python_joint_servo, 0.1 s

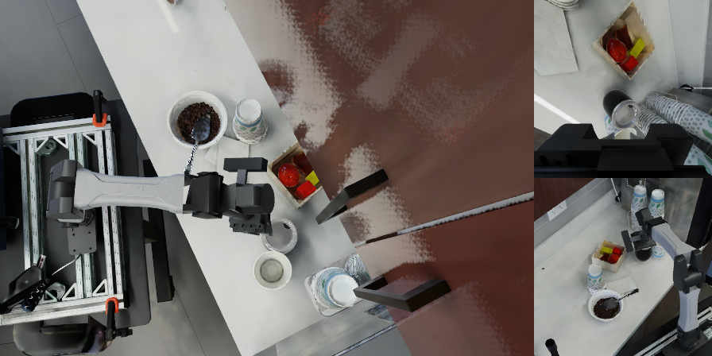R joints -8 109 99 -53 2 -86, 454 -116 165, 45 -9 -89, 87 -20 46, 30. Camera 444 -199 1246, 3 19 -98, 99 -12 1
arm.servo_j([-0.146, 1.906, 1.734, -0.927, 0.026, -1.501])
arm.gripper.move(0.030)

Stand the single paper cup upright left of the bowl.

arm.servo_j([-0.216, 1.961, 1.889, -1.136, 0.003, -1.596])
arm.gripper.move(0.029)
